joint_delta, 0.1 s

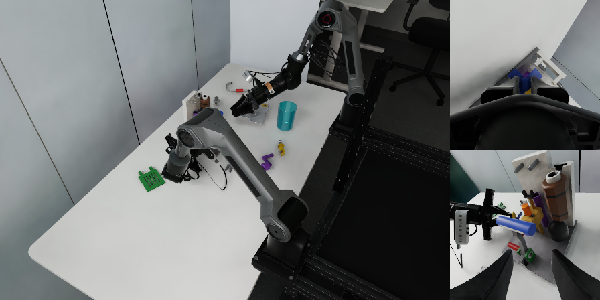R joints 13 113 -33 -40 -51 32, 365 -111 115, 61 64 -46, 54 -77 -35, 45. L joints -6 145 -72 66 -56 27, 455 69 38, 41 -82 -40, 73 3 69, 15. Camera -106 758 851, 37 -63 -69, -86 -51 0

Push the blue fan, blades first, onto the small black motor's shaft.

R500500500500500500499 L483499485495485495485
